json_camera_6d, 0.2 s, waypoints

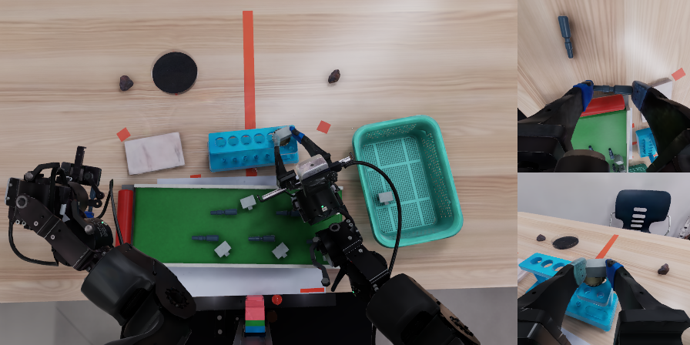R 44 -59 779, -42 -88 21, 91 -41 8, 23. L -286 44 800, -3 3 100, 16 -99 3, 45. Camera 856, 1 -17 -99
{"right": {"position": [0.044, -0.059, 0.779], "rotation": [-0.019, -0.223, -0.975, 0.908, -0.412, 0.076], "gripper": 0.023}, "left": {"position": [-0.286, 0.044, 0.800], "rotation": [-0.987, -0.158, -0.024, 0.157, -0.987, 0.033], "gripper": 0.045}}

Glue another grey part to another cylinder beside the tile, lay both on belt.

{"right": {"position": [0.043, -0.057, 0.782], "rotation": [-0.017, -0.226, -0.974, 0.907, -0.414, 0.080], "gripper": 0.013}, "left": {"position": [-0.285, 0.043, 0.788], "rotation": [-0.978, -0.202, -0.049, 0.203, -0.979, -0.031], "gripper": 0.034}}
